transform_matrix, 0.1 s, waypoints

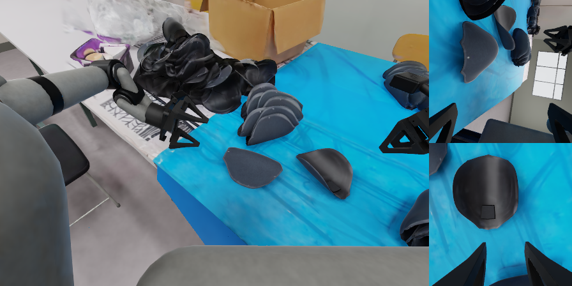R 363 -303 166, 29 25 -92, 46 -88 -10, 37. L 457 100 111, -22 -93 -29, -6 -28 96, 89. Base. Camera 64 59 483, 69 0 -72, 1 -100 0
right matrix: 0.841 0.457 0.289 0.363 0.393 -0.884 0.253 -0.303 0.372 -0.099 -0.923 0.166; gripper: 0.037
left matrix: 0.974 -0.062 -0.218 0.457 -0.227 -0.285 -0.931 0.100 -0.005 0.957 -0.292 0.111; gripper: 0.089
base: 0.000 0.000 0.000

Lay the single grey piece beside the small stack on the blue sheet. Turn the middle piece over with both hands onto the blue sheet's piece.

right matrix: 0.837 0.469 0.281 0.363 0.403 -0.876 0.264 -0.303 0.370 -0.107 -0.923 0.166; gripper: 0.038
left matrix: 0.973 -0.059 -0.221 0.456 -0.229 -0.289 -0.930 0.100 -0.009 0.956 -0.295 0.110
base: 0.013 -0.012 0.023
